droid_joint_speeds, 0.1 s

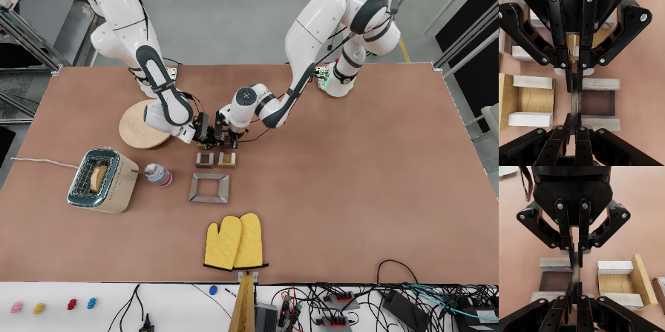R joints 49 19 -12 -136 101 142 -143, 380 -122 65, 1 72 -70, 100 0 1, 9. L joints -51 37 -6 -103 -8 149 42, 381 -67 63, -1 -23 -97, -100 1 1, 9. Camera 828 28 931, -35 -1 -94, 0 100 -1

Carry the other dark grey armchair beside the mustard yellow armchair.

[0.00, 0.00, 0.00, 0.00, 0.00, 0.00, 0.00, 1.00, 0.00, 0.00, 0.00, 0.00, 0.00, 0.00, 0.00, 1.00]
